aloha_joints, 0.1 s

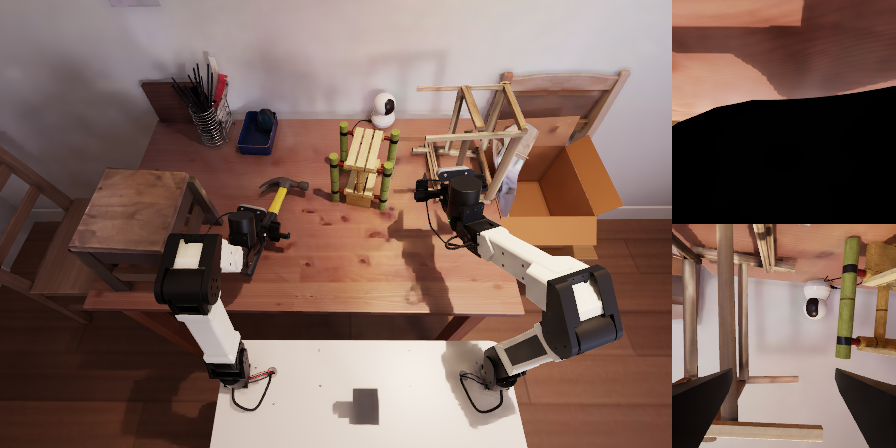R joints 18 87 50 17 16 0, 453 -205 206, 94 2 -33, -5 100 -8, 87. L joints -1 101 34 33 10 6, 418 265 43, 80 -19 -57, 22 98 -1, 33. Camera -137 46 931, 52 3 -85, 1 -100 -2
[-0.016, 1.756, 0.597, 0.581, 0.179, 0.112, 0.37, 0.314, 1.510, 0.881, 0.301, 0.282, 0.002, 0.99]

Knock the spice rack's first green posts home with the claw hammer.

[-0.016, 1.756, 0.597, 0.581, 0.179, 0.112, 0.00, 0.540, 1.505, 1.028, 0.056, 0.567, 0.171, 1.00]
